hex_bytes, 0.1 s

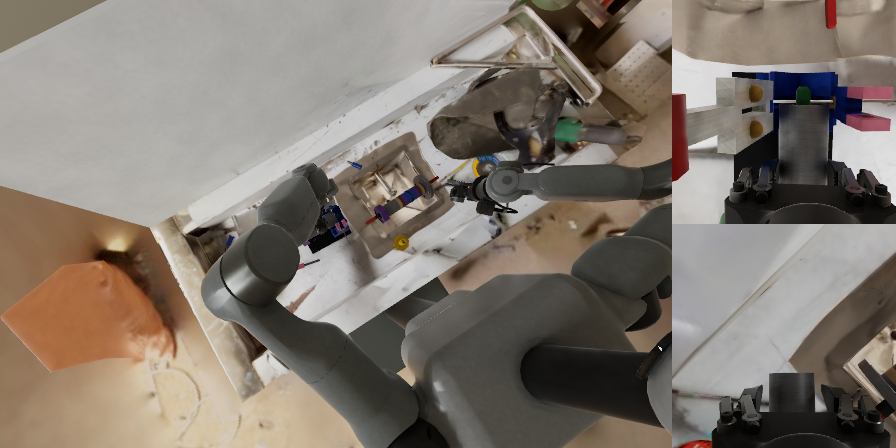R 450 1026 291, 4 99 16, -98 1 19, 62. L -58 960 171, 5 99 -16, 48 -16 -86, 48. Camera 1069, 0 98 18, 100 0 0

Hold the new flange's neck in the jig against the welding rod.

7B68116D482E8578234D8800800800800800800953
